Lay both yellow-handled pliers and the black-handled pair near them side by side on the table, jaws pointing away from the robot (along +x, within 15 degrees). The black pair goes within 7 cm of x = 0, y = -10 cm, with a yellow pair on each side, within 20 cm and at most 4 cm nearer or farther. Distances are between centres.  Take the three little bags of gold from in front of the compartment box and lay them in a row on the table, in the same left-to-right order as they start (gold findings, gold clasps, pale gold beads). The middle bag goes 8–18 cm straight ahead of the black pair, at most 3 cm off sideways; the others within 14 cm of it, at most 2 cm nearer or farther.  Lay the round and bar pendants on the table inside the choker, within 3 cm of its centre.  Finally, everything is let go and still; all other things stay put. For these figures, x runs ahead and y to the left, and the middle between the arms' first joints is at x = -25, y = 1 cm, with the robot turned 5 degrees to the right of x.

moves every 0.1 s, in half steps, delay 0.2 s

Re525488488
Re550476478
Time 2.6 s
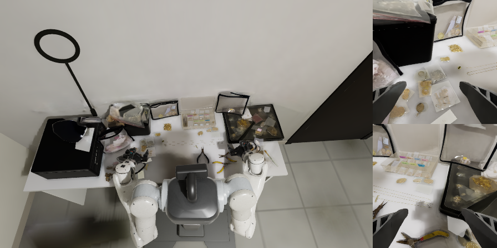C560 R575802386470559575593502536083e573790267 L426802376516558580598499481083e447790257

R500506496e561468473
R498506496e560466477
R498506496e560462479
R498504496
R501506494
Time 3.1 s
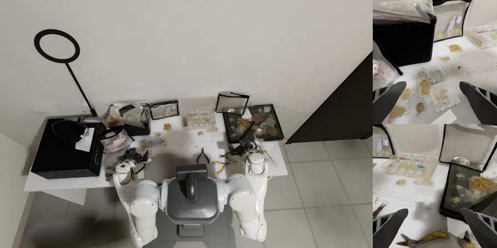C560 R575802386470558576594502535083e583785263 L426802376516558580598499481083e447790257

R500504498
hold
hold
hold
hold
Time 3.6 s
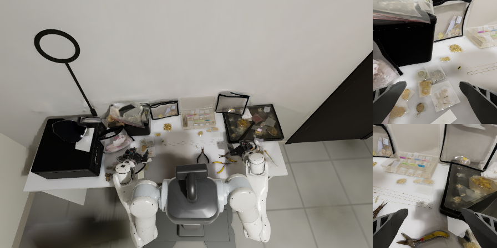C560 R575802386470559575593502536083e587783262 L426802376516558580598499481083e447790257

hold
hold
hold
R494512497483494492477
R488524495465488485477
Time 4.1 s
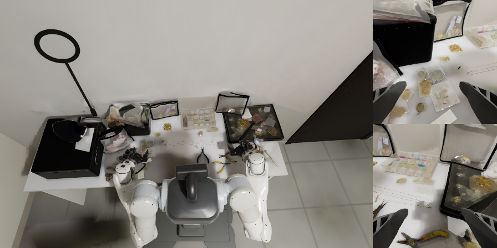C560 R575802386470559575593502536083e590781263 L426802376516558580598499481083e447790257

R482530498454480478487
R480542494442476471500
R479560482427472459500e681240729
R484570475424470451500e620248754
R522558476432482448500e565280719
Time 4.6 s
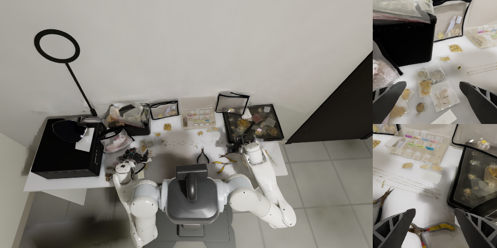C560 R568806386468577554588504547061e613766279 L426802376516558580598499481083e447790257

R566558478435484438500e523270715
R611554470440492434500e509270675
R640564464433486418500e468232706
R670564457442466409500e458228683
R695560451453444401500e449228662
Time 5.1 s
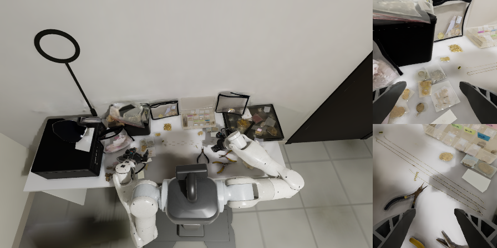C560 R544812384461588527573511568061e623749311 L426802376516558580598499481083e447790257

R721552449468424403500e453228626
R745542451484408404500e458230593
R747532452496396413500e460242561
R734520444501386426500e463264535
R716512439503380438500e467292511
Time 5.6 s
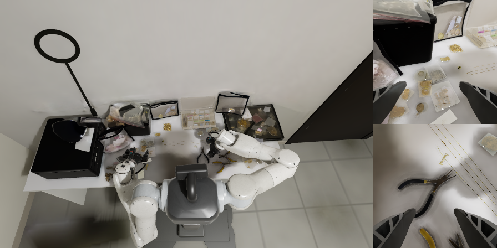C560 R539820375471596506547509588061e618734330 L426802376516558580598499481083e447790257

R693506433505376448500e474326494
R658500434502390460500e481368482
R608496441498412474500e488414481
R540496473499464490500
R504498496500492498500
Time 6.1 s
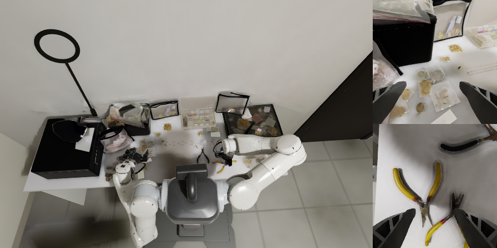C560 R565824364498600500472500596061e614707334 L426802376516558580598499481083e447790257

hold
hold
hold
R500498504
hold
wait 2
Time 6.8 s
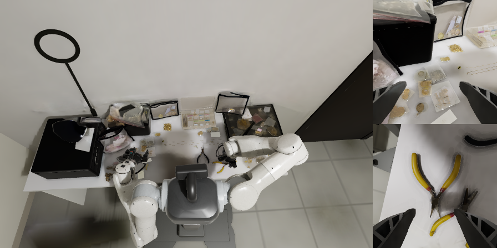C560 R568824362500600499463501593061e613703334 L426802376516558580598499481083e447790257

hold
R498518502500500500471
R496538502500500500471
R498540496498502500483
R501532494
R500524498
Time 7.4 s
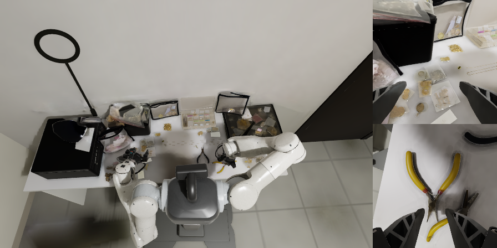C560 R567828363500600500463501593033e612705336 L426802376516558580598499481083e447790257

R500520498
R500510498500500500468
R500504498500500500468
R500502500500500500481
R500502500500500500491
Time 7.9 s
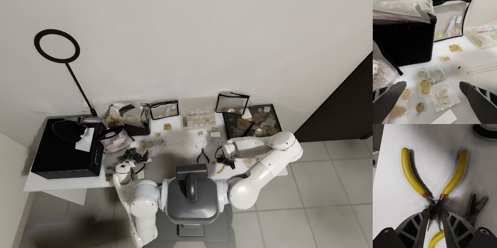C560 R567832362500600499463501593014e611708339 L426802376516558580598499481083e447790257

R500502500500500500492
R500502498500500500492
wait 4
R496476498500498500492
R494450497
R467442505502482502492
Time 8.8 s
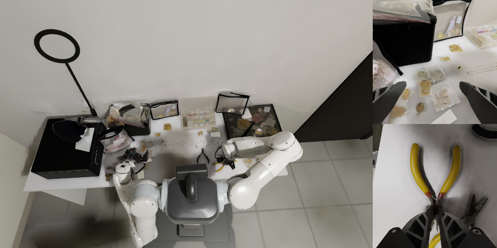C560 R567832362501600499463501593009e610707339 L426802376516558580598499481083e447790257

R443450505502468502492
R411468502502452500492
R390484500502440500492
R378494493498434500492e415504573
R378498493498434500492e412512566
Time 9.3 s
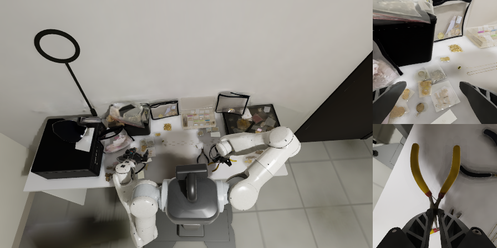C560 R554821363501600500440500580009e603700342 L426802376516558580598499481083e447790257

R376500497500434502492
R378500497500434502492
R380498499500434500492
R379498501500436500492
R388504500502442500492e414528524
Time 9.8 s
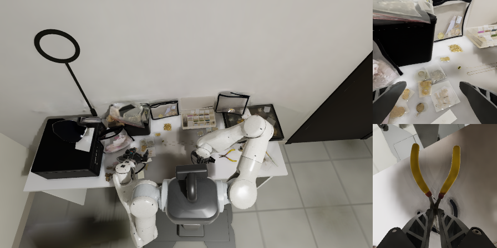C560 R524821361501600499405501532009e579701358 L426802376516558580598499481083e447790257

R398510501502446500492e424536519
R418526497498458502492
R438536501500470502492
R470538501500486500492
R490536499
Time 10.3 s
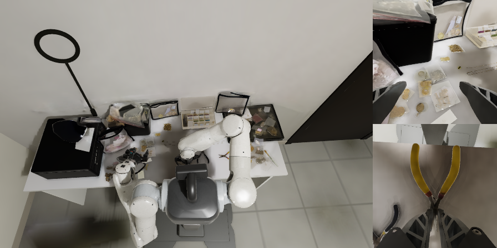C560 R499825361501600500401501485009e558707363 L426802376516558580598499481083e447790257

R500530502
R500522500
R500510502500500500520
R500504502500498500520
R500500502500498500515
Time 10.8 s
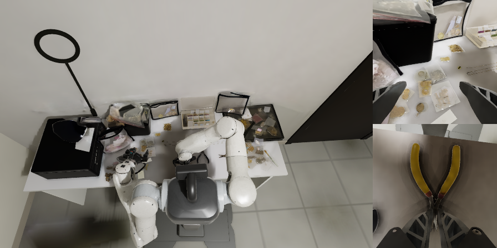C560 R496832361501600500402501482011e553713364 L426802376516558580598499481083e447790257

hold
hold
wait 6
R502476502502502500500
R504452502502504500500
R520448506500518500500
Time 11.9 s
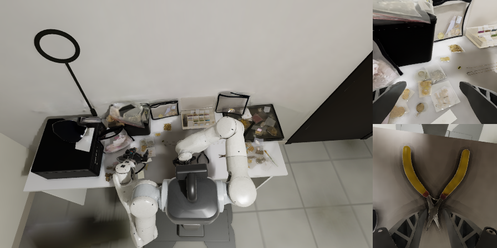C560 R497832361501600500402501481027e554712364 L426802376516558580598499481083e447790257

R537454509500530500500
R561470513500548500532
R577482517500562500532e593502490
R589494518500568500520e602514487
R587500512498568502500
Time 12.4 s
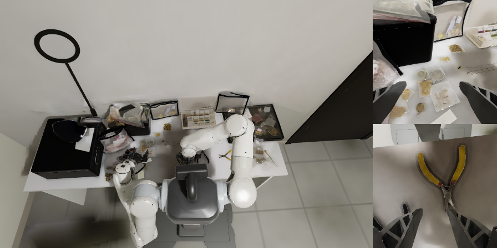C560 R506822364501600500400501509048e565706362 L426802376516558580598499481083e447790257

R587502512498568500500
R589502514500568500500
R589500518500568500500e594524460
R589500516500568500500e592530454
R585502514498570502500
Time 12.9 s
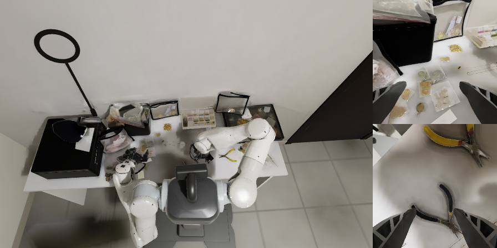C560 R529821369501600500425501566059e589710356 L426802376516558580598499481083e447790257

R585502514498570502500
R593504520500568500500
R597508521500564500500
R585514518500544500500
R571518514500526500500
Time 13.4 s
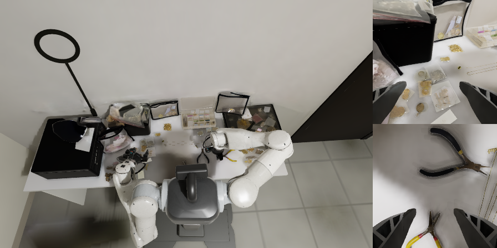C560 R552821374500600499477501597059e608715343 L426802376516558580598499481083e447790257

R537512507500512500500
R514504503
hold
hold
R498518500500500500472
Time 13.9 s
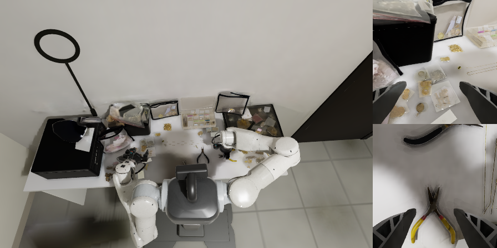C560 R563824376500600499494501600059e615718337 L426802376516558580598499481083e447790257

R498536500500502500472
R498538496498502500484
R498528496
R498520498
R498518498
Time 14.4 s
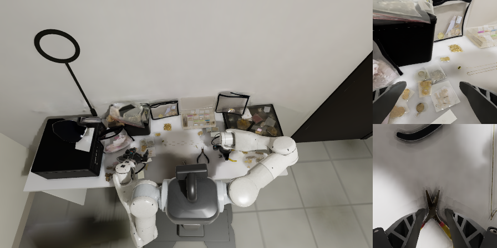C560 R563830377500600499495501600032e613720339 L426802376516558580598499481083e447790257

R498512498500500500468
R498504498500500500468
R498500498500500500481
R498500498500500500490
R498500500500500500490
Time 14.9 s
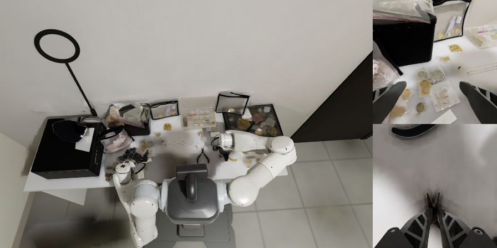C560 R563832376500600499495501600011e613721339 L426802376516558580598499481083e447790257

R500500500500500500490
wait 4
R498474498500506500490
R498448498500510500490
R488446501502526502490
R482458498502544502490
R479474492500560502490
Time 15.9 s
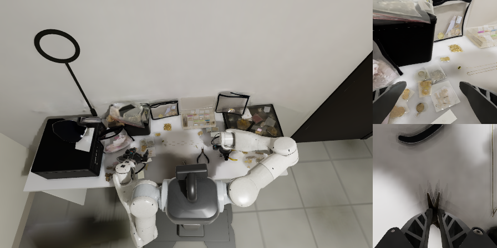C560 R563827376500600499502501600011e614720338 L426802376516558580598499481083e447790257

R475484488500570500490
R479492488500572498490
R483492488500582496490e484476517
R483498484500594496490e485484515
R482502480499602494490
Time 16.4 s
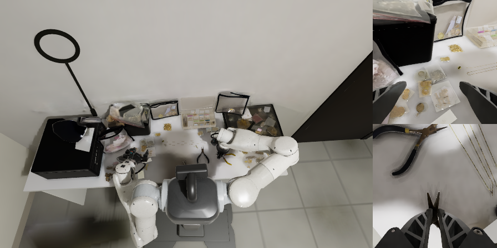C560 R557822374497600499549502587011e614718338 L426802376516558580598499481083e447790257

R486508477497600494490
R490512475495596492490e482496521
R494524477495578492490
R491534483496552496490
R495538492498526500490
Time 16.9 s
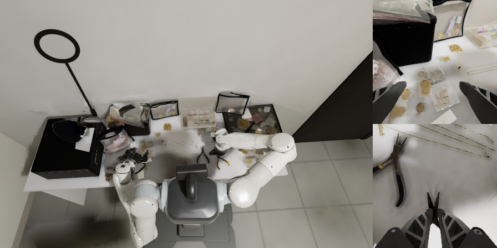C560 R551823371498600501593501536010e611716341 L426802376516558580598499481083e447790257

R500536498500508500490
R502530502
R502524500
R502512500500500500518
R500504500500500500518
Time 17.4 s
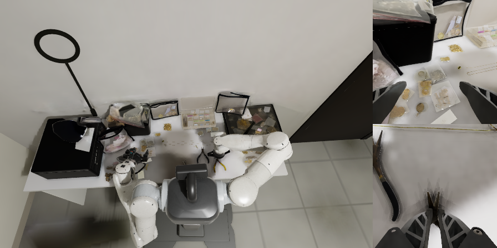C560 R550831369499600500598501519010e608720345 L426802376516558580598499481083e447790257

R500502502500500500515
hold
hold
hold
hold
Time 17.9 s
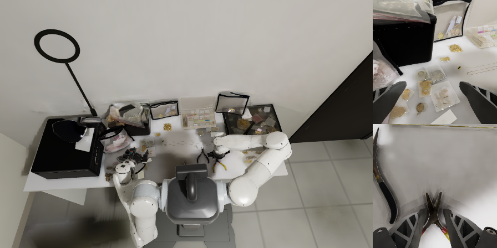C560 R550832370499600500598501519028e608720345 L426802376516558580598499481083e447790257

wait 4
R500478500
R500456502
R485448515502506500532
R472452524502508500532
R450466538502512500520
R435478552502518500500
R424494560502518500500e441522549
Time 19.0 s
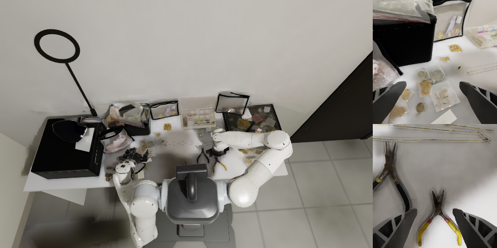C560 R547823372499600499599501515058e606717346 L426802376516558580598499481083e447790257

R422504559502518500500e440538547
R432512546500512502500
R446514539500506500500
R474510522
R491502507e498518502
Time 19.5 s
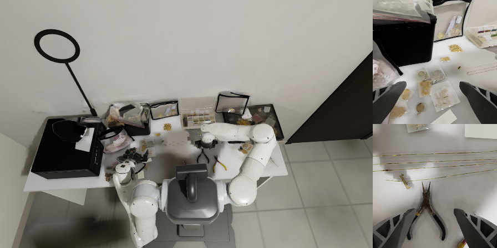C560 R529823385499600500600501502060e593721356 L426802376516558580598499481083e447790257

Re508514497
hold
hold
hold
R500518498500500500472
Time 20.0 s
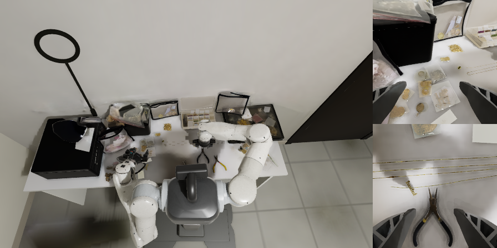C560 R527824386499600500600501501060e590724358 L426802376516558580598499481083e447790257

R498536498500502500472
R501538494500502500483
R500528496e506538497
R500522498e508538495
R498520496
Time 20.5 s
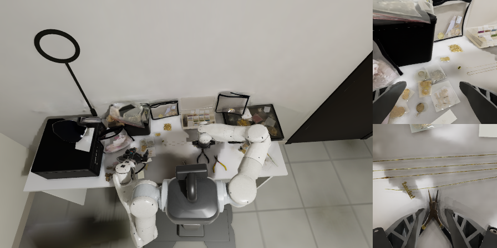C560 R527829386499600501600500501032e589726358 L426802376516558580598499481083e447790257

R500510498498500500468
R498502500500500500468
R498500500500500500482
R498500500500500500490
R498500500500500500490
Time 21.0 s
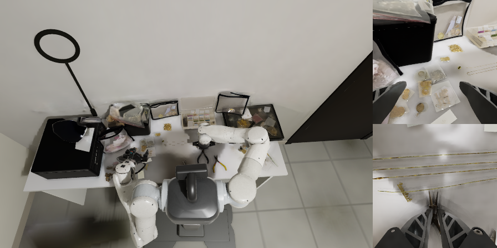C560 R527832386499600500600501500011e590731358 L426802376516558580598499481083e447790257

R500500500500500500490
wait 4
R500474498
R499446494
R492440479502494502490
R489450461502488502490e525498486
R484476428500480500490e523516486
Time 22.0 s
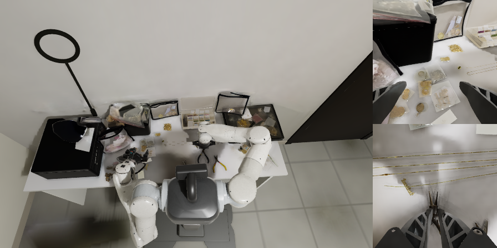C560 R527826384500600500600500501010e592729357 L426802376516558580598499481082e447790257

R476496406500474502490
R482522414498478502490
R491540441498486500490
R497544470498494500490
R497540484
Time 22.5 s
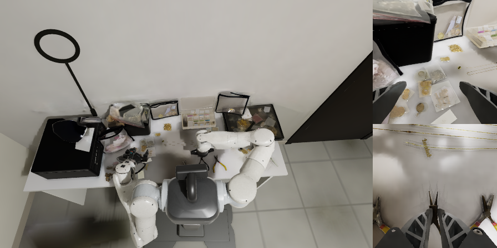C560 R524824368499600501599501517010e595731355 L426802376516558580598499481082e447790257

R500530496
R500524498
R500512500500500500518e500516498
R500506498500500500518e502512496
R498500498500500500515
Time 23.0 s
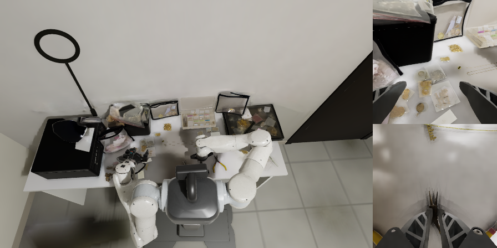C560 R524832365499600500598501519012e594735355 L426802376516558580598499481082e447790257

hold
hold
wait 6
R502474504
R501448508
R501444538506502503537
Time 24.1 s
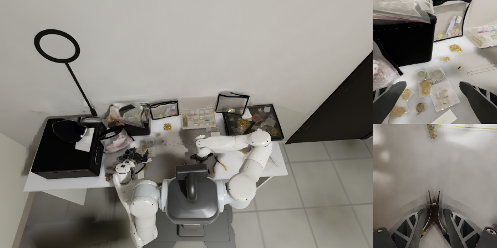C560 R523832365499600500598501519028e594735355 L426802376516558580598499481082e447790257

R501454560510502503537
R504474595516504501524
R504488617520506502506
R505496627520506504500e490516505
R505498627520506504500e488522505
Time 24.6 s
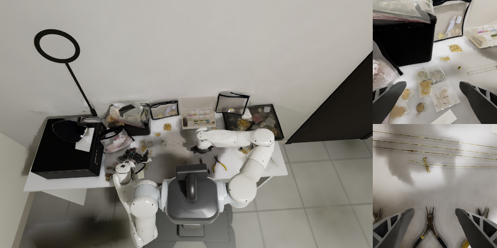C560 R524822379498600508598501518064e595731355 L426802376516558580598499481082e447790257

R505506623518506504500
R505508621516504501500
R507514603512504501500
R507518585506504501500
R506514545e482522504
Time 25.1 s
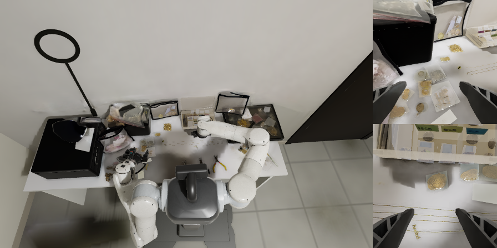C560 R524822410496597524599501514065e590734357 L426802376516558580598499481082e447790257

R505506516e496516500
R502504500
R504502500
hold
hold
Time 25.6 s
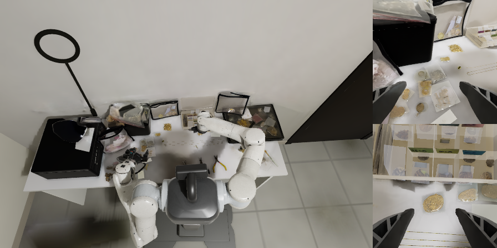C560 R524824418496597526599501513065e586737359 L426802376516558580598499481082e447790257

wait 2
R499520508500492500490
R497540516500484500490
R499544512500488500494
R501536510500494500500
R500522504
R500512500
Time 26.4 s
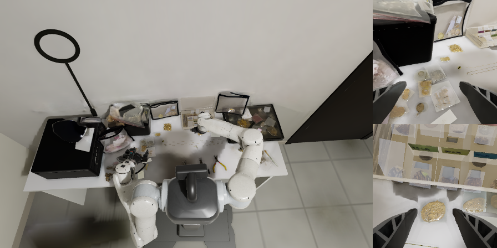C560 R524830421493596526598501521056e585739359 L426802376516558580598499481082e447790257

R500506500
R500506500
R498506498
R498506498
R498504500500500498476
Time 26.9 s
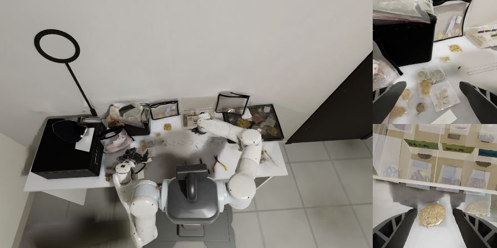C560 R524832421493596526598501522056e584740359 L426802376516558580598499481082e447790257

R500504500500500498476
R500502500500500500486
R500502500500500500490
R500502498500500500490
R500502498500500500490
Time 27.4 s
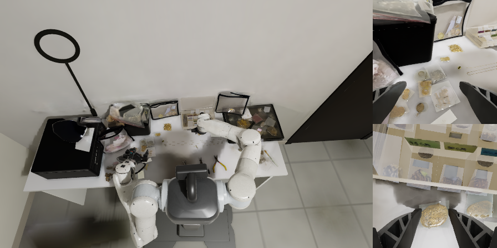C560 R524833421494596526598501522042e583740359 L426802376516558580598499481082e447790257

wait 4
R500494498
R500488498
R499470492
R495454486
R477452462502502502490
R461460438502504502490
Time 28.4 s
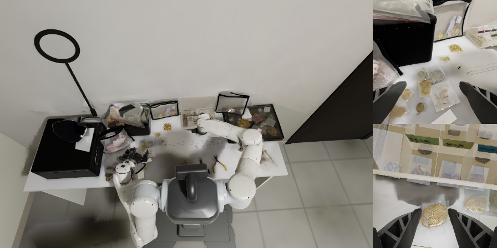C560 R524830419494597525598500522042e584739359 L426802376516558580598499481082e447790257

R447474417500504502490
R442484411
R440490406500502502490e492528497
R438494402500504502490e484532501
R442502411
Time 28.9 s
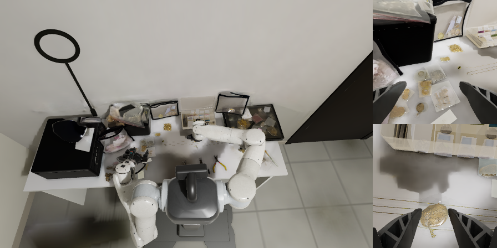C560 R515824401496597526599500517042e587738358 L426802376516558580598499481082e447790257

R449506421500502502490
R467518445
R475528462
R489530483
R494526495e487496507
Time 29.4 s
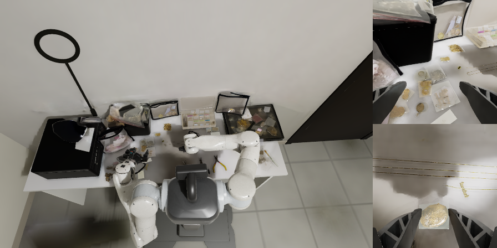C560 R504827382495596526599501514042e582744359 L426802376516558580598499481082e447790257

R500518504e489488507
R501510508
R499502508500502500514
R497498506500502500512
R496496504502500500508
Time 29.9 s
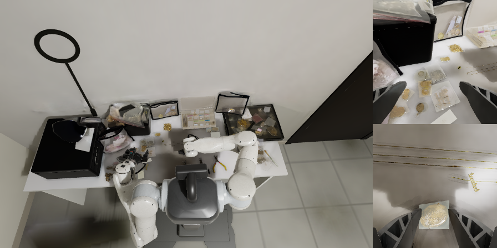C560 R503833380496597525599501514043e580745359 L426802376516558580598499481082e447790257

R498496504
R498496504
R498496504
R498496504
R498496504
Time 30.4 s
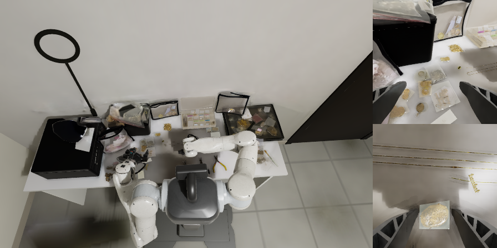C560 R503833381496597526599501514053e579745359 L426802376516558580598499481082e447790257

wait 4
R502476502
R504452502
R514446519500500502471
R525454532500500502471
R547472558500504500483
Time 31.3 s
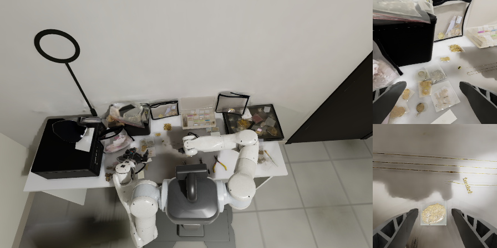C560 R504827382496597526599500514047e581742360 L426802376516558580598499481082e447790257

R560486574e537472489
R575496585500506500500
R577498585
R577500585502506500500
R577500587502506498500
